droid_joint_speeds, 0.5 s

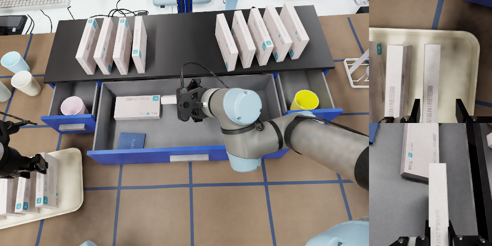R joints 106 -67 118 -181 -75 -77, 575 -2 122, 51 43 -75, 82 0 57, 20. L joints -54 -75 -134 -61 89 22, 346 453 127, 1 -2 -100, 24 -97 2, 44. Camera 177 -20 808, 41 4 -91, -2 -100 -5

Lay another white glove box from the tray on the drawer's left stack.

[0.00, 0.02, -0.01, -0.02, 0.00, 0.00, 0.89, 0.00, 0.00, 0.00, 0.00, 0.02, 0.03, 0.49]
